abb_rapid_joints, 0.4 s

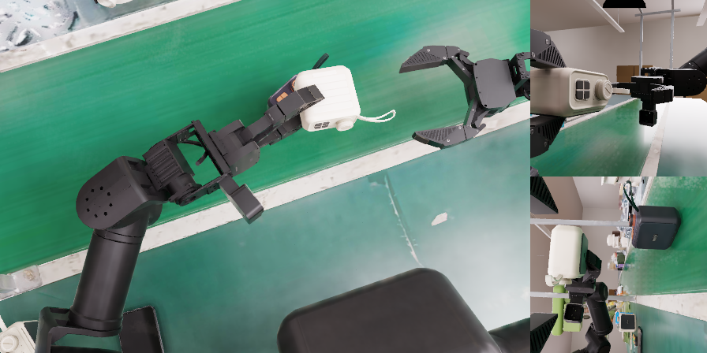R joints -31 -85 67 -96 110 37 -56, 372 -237 197, 19 98 -9, -98 19 -4, 108. L joints -25 27 -32 -101 -44 -40 -23, 414 -107 209, 26 -97 -5, -3 5 -100, 54. Camera 150 63 973, 22 -8 -97, -32 -95 0
T_ROB_R: MoveAbsJ [-30.9,-85.5,67.2,-95.7,110.2,36.6,-55.5], vmax, fine, tool0;
T_ROB_R: g_MoveTo 107.8;
T_ROB_L: MoveAbsJ [-24.9,27.2,-32.0,-100.5,-44.1,-40.1,-22.8], vmax, fine, tool0;
T_ROB_L: g_MoveTo 54.1;

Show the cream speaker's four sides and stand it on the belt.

T_ROB_L: MoveAbsJ [-23.8,27.4,-31.3,-102.3,-48.6,-40.1,-19.9], vmax, fine, tool0;
T_ROB_L: g_MoveTo 12.4;
